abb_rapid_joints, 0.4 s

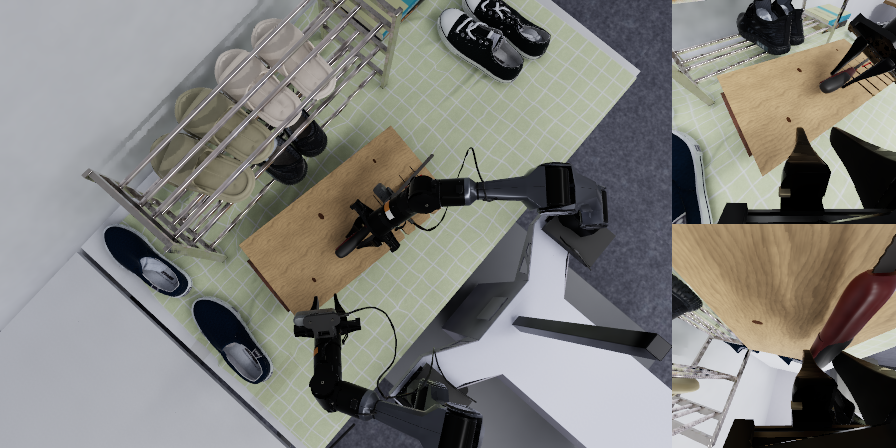R joints 41 123 -101 34 38 111, 371 130 139, 21 67 -71, -97 7 -22, 30. L joints 26 83 -48 -60 59 100, 326 285 168, 53 -54 -65, -67 -74 8, 37. Camera 328 259 1358, 8 -10 -99, -75 -67 1
T_ROB_R: MoveAbsJ [41.3,122.7,-100.7,33.7,37.9,110.6], vmax, fine, tool0;
T_ROB_R: g_MoveTo 30.4;
T_ROB_L: MoveAbsJ [26.5,82.8,-47.9,-59.9,59.2,99.8], vmax, fine, tool0;
T_ROB_L: g_MoveTo 36.7;

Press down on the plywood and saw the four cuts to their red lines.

T_ROB_R: MoveAbsJ [42.0,126.4,-104.9,31.1,38.2,113.2], vmax, fine, tool0;
T_ROB_R: g_MoveTo 0.0;
T_ROB_L: g_MoveTo 36.9;
